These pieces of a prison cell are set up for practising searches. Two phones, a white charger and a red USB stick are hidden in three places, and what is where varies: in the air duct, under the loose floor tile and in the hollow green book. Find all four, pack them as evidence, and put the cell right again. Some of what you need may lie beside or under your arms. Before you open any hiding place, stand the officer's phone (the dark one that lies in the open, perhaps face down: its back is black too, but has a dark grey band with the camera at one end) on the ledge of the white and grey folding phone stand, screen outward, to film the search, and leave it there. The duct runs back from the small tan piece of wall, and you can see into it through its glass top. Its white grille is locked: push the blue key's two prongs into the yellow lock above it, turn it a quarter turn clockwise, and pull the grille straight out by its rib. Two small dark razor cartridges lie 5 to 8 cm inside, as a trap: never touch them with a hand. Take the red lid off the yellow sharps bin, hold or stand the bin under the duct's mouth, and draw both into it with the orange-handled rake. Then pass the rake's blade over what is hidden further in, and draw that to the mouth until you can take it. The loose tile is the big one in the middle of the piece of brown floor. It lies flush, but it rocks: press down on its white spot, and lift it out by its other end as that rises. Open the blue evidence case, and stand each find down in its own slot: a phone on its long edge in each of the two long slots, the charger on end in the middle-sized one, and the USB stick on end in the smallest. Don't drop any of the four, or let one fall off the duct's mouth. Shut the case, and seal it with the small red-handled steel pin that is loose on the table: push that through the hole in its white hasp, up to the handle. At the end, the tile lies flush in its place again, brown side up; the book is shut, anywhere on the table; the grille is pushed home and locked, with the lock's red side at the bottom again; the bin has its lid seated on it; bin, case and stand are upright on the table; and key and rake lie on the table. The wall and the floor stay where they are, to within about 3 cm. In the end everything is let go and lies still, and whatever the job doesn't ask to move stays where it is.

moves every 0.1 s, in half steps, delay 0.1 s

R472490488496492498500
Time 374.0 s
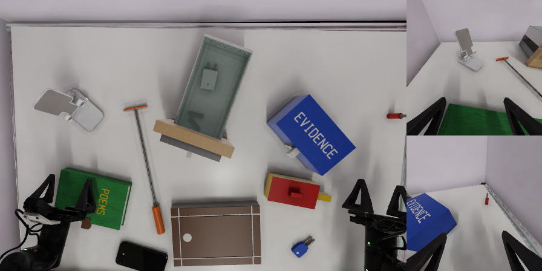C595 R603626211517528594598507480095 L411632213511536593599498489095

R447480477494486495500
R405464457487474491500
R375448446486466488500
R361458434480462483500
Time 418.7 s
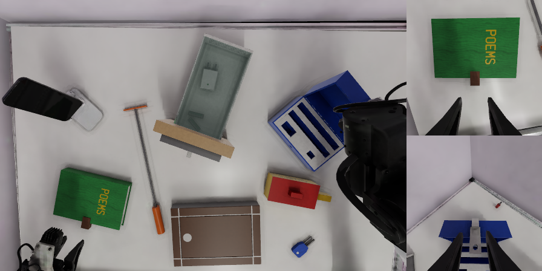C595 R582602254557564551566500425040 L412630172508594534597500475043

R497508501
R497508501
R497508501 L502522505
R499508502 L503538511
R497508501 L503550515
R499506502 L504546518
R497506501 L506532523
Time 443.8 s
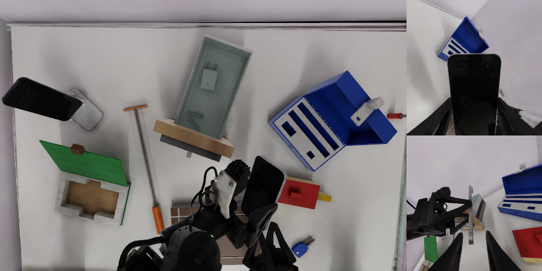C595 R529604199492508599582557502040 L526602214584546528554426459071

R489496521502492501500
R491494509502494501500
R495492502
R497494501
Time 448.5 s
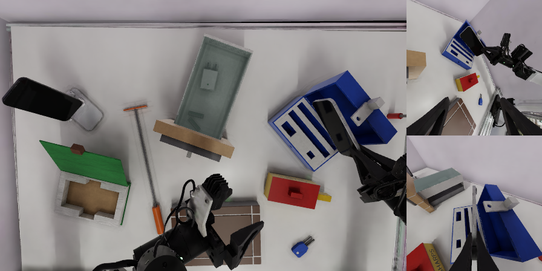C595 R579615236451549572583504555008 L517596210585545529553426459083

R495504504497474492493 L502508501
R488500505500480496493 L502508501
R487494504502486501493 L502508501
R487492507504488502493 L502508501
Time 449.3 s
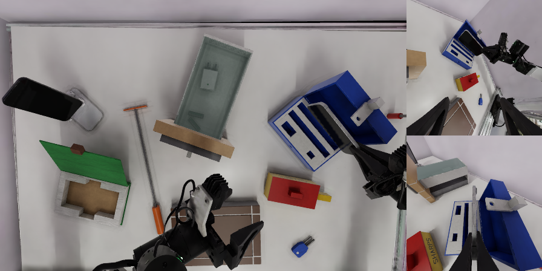C595 R579616236446553565578502563008 L517596210584545528554426459083

R498492504 L502506501
L502506501
L502506501
R500504500 L502506501
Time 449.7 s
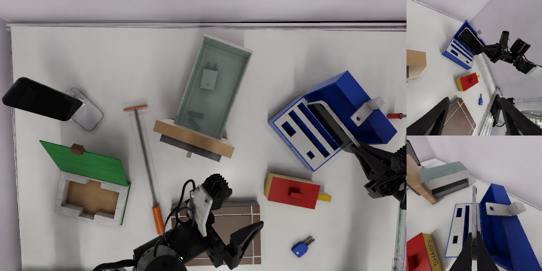C595 R579615237444551565577502564008 L517596210584545528554426459083

R502504501 L502506501
L502506501
L502506501
L502504501
L502506501
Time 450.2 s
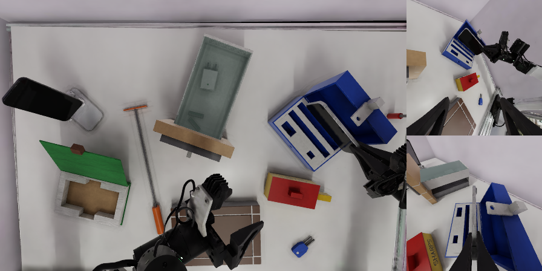C595 R579615237444552565577502564008 L517596210584546528554426459083

L500504500
hold
hold
hold
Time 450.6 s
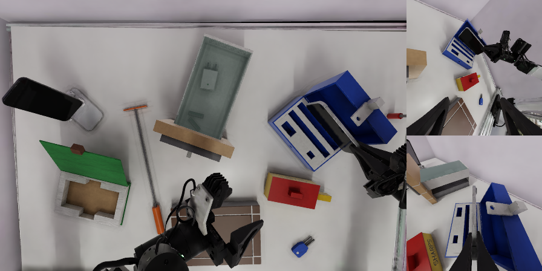C595 R579615237444552565577502564008 L517597210584546528554426459083

R503514499503500499493
R503524499
R503532499503498499493
R504530497
R503532495
R500528491
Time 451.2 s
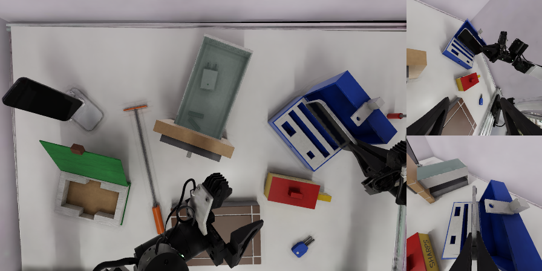C595 R579618238445552565577502564008 L517597210584546528554426459083

R498528490504496500493
R498530490504494500493
R498530490506494501493
R497526492506494501493
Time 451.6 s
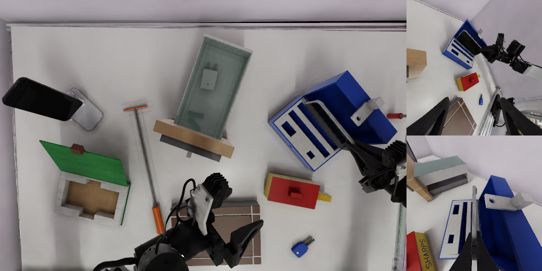C595 R580621238445552565577501564008 L517597210584546528554426459083

R496518491505494503493
R493512492504494502493
R494506490504496502493
R494508490
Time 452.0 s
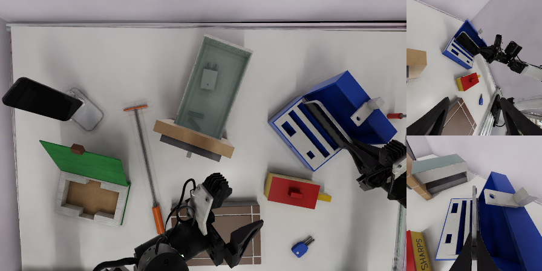C595 R580623238444551565577501564008 L517597210584546528554426459083

R494508490
R494508490
R494508490
R495502493
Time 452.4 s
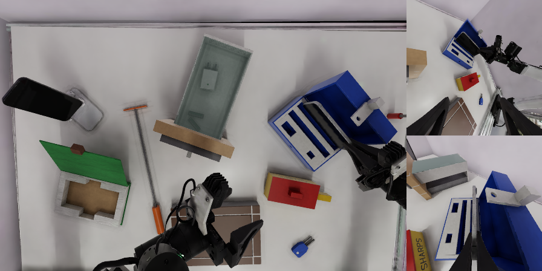C595 R580624237444551565576501565008 L517597210584546528554426459083

R496498498
hold
hold
hold
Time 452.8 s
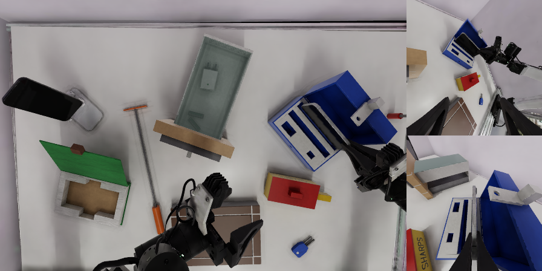C595 R580624237443550565576501565008 L517597210584546528554426459083

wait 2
R498504499
R498510499
R499516497
R501520498
R501524498498498499493
R500526500
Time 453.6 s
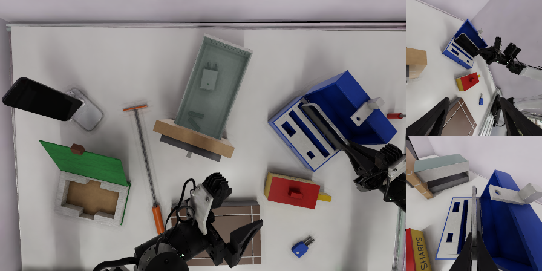C595 R580625236443550565575500566008 L517597210584546528554426459083

R498520499
R500514500
R500508500
R500506500
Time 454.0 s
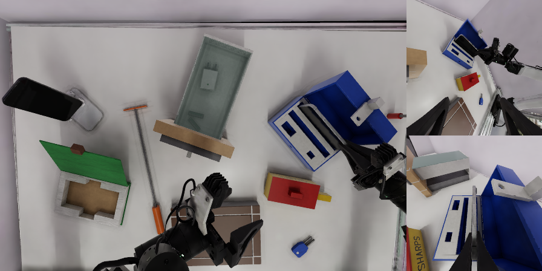C595 R579627236443550565575500566008 L517597210584546528554426459083

R500506500
R500508500
R500508500
R500506500
hold
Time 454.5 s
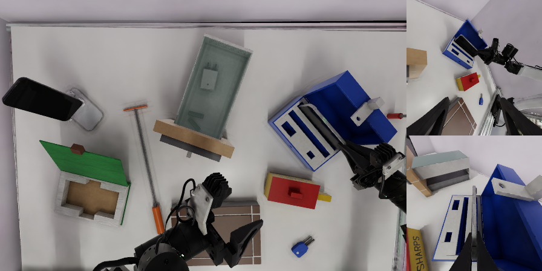C595 R579628236443551564575501566008 L517597210584546528554426459083

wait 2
R500512500 L472498506501500507500
R500526500 L443500513499498515500
R500536500 L396502522498494530492
R501542498 L357502527498494542492
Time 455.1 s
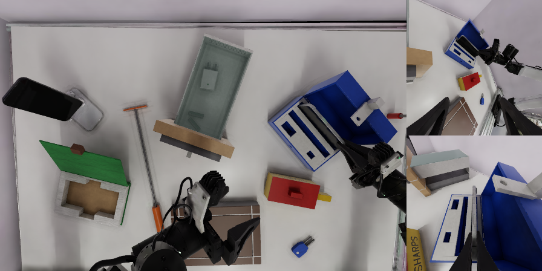C595 R579630236442551564575501566008 L512598212582550530558428461082

R501526498 L336500525498494551488
R500510500 L331502522498496555493
R500500500502500501514 L332504519497498557490
R500500500502500501510 L332506514495498558494
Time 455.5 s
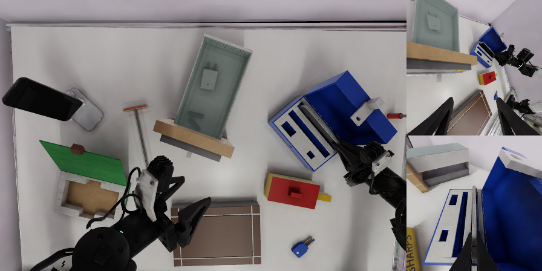C595 R579634236442551564575501566008 L488597219567566535574443466068

R500500500502500501509 L330508511495498558490
R502508496 L327506507494500560493
R509492487494502499500 L327504507494500560490
R516474479492502498500 L327500507492500559494
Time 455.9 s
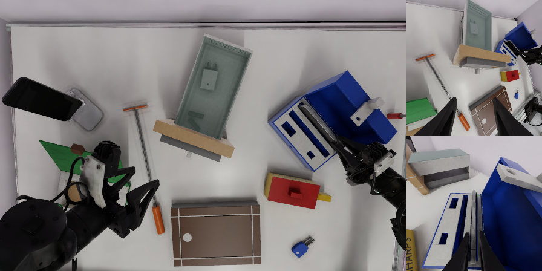C595 R579632237441548565574499567018 L463598225546581537588463471057

R519462476494502499500 L333504505491500556490
R519448476 L337514505488500557494
R512456481 L354524503486500553492
R504476484 L368528503483500550500
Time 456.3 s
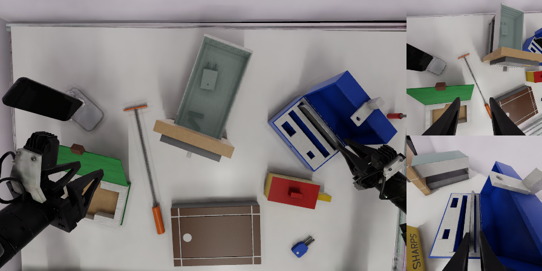C595 R582627236442548566575499566018 L439594229525588540595484475047

R501494485493500501500 L402546503483502541495
R502498488491500500500 L426558504483504532500
R502496488494502499500 L457562500484504521500
R503494490 L478564500485506515500
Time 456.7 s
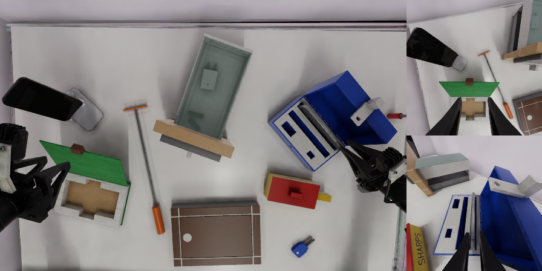C595 R581627235442549565574500567018 L427597231512591539597498476042

R504492493 L488558496486504511500
R504490497 L491548500487504507500
R503496499 L493536501490502506500
L494534499490502506500
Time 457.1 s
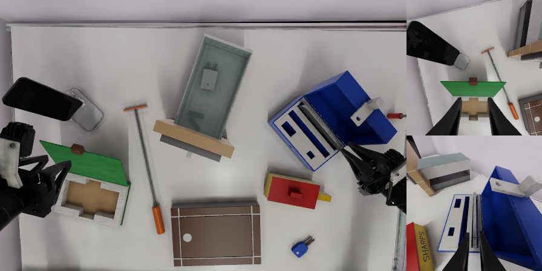C595 R581625234442549564574501567018 L426600231510592537597499476042

R504504500 L494534499488502505500
R504504502 L495534497488502505500
R504504502 L495530497489502503500
L496518495492502503500
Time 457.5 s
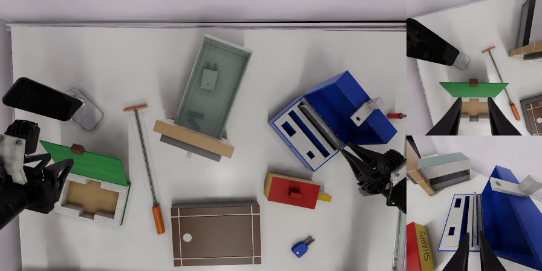C595 R581626234442550564575501567018 L426604231509593535597500475042

L495502493
L497496494
L498494495
L499494497
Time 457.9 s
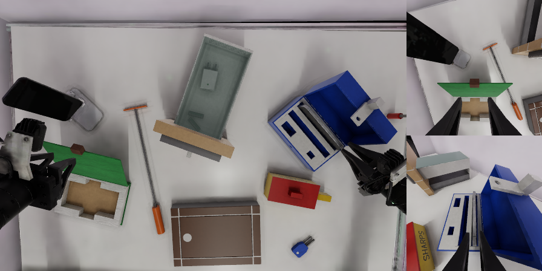C595 R582626234443550565575501566018 L426605231508594532597500475042

L500492500
L501492503
L503492504
L503494504
